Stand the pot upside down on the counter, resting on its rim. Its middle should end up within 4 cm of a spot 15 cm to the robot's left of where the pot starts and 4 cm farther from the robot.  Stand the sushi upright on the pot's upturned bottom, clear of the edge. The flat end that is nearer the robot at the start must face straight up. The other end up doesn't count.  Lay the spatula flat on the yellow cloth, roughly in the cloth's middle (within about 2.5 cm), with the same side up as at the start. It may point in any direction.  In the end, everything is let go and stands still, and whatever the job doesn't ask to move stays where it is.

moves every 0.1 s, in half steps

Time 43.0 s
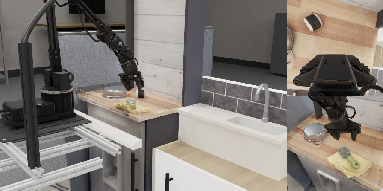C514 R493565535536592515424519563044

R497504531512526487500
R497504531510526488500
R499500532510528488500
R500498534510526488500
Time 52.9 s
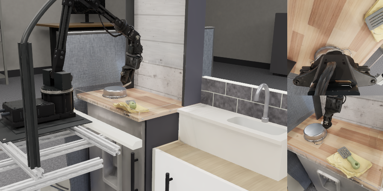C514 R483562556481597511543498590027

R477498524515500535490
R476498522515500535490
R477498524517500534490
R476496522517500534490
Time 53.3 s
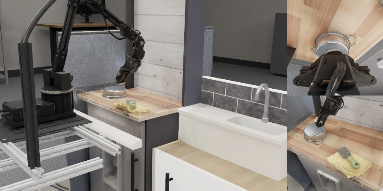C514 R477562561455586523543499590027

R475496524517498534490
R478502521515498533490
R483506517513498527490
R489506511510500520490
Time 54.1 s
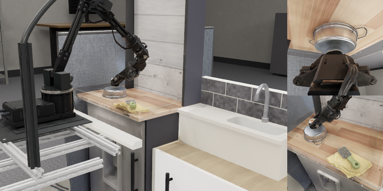C514 R472566566435569532543499590027

R501510502505500509490
R501506502503500507490
hold
hold
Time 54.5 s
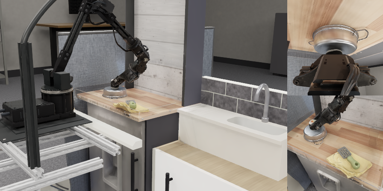C514 R472567566432566533543499590027

hold
hold
hold
hold
R500500500502500499521
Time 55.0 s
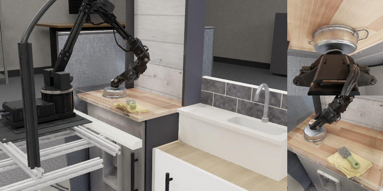C514 R472567566432565533542499591030

R500500500502500499521
R500500500500500500513
hold
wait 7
R509474496499500498500
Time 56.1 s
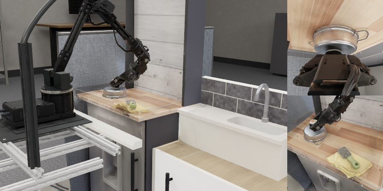C514 R472567566431565533542499591046

R521450492499500496500
R516446496494500483500
R508448503489500470500
R498452507487498466500
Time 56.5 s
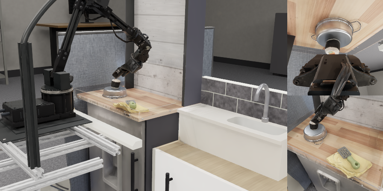C514 R475559564437572530544502590046

R495456508488496464500
R494464507490496469500
R496468506493498477500
R498482505497498486500
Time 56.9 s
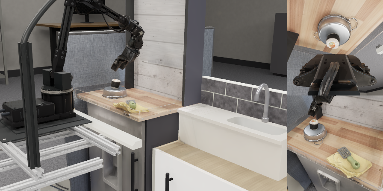C514 R474552565452585522543501590046

R496492506500498494500
R497496503
R497496503
R499498503
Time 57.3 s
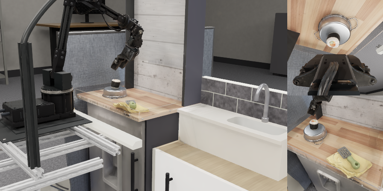C514 R474552565453586522543501590046

R497498503
R499498503
hold
hold
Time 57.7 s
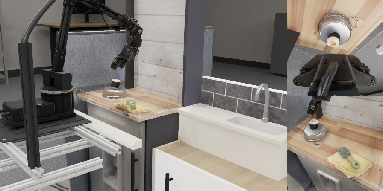C514 R474552565454586521542500591046

hold
hold
hold
hold
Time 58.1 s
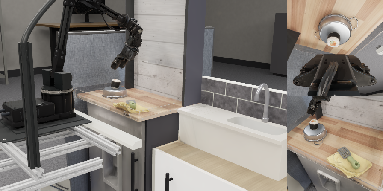C514 R474552565454586521542500591046

hold
hold
hold
hold
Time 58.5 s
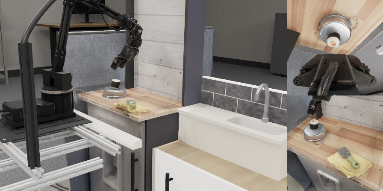C514 R474552565454586521542500591046

hold
hold
hold
hold
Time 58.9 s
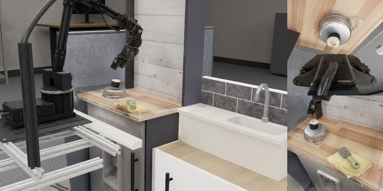C514 R474551565454586522542500591046

done
